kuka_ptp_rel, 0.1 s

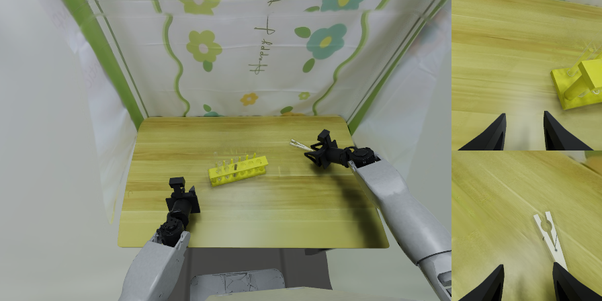R joints -2 -33 11 75 -9 -14 39, 587 -325 67, 58 50 -64, 65 -76 0, 44. L joints -22 22 -19 -107 31 20 -20, 447 168 100, 81 -11 -57, -4 -99 13, 34. Torso joints -160. Base. Head -5 60. Camera 163 54 865, 49 -4 -87, -8 -100 0

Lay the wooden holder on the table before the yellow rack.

R: PTP_REL {A1 -3.03, A2 -0.67, A3 1.91, A4 -3.72, A5 0.93, A6 2.68, A7 3.50}
R: GRIP(45.1)
L: PTP_REL {A1 0.10, A2 1.12, A3 -1.01, A4 1.20, A5 -1.21, A6 -3.13, A7 2.46}
L: GRIP(34.5)
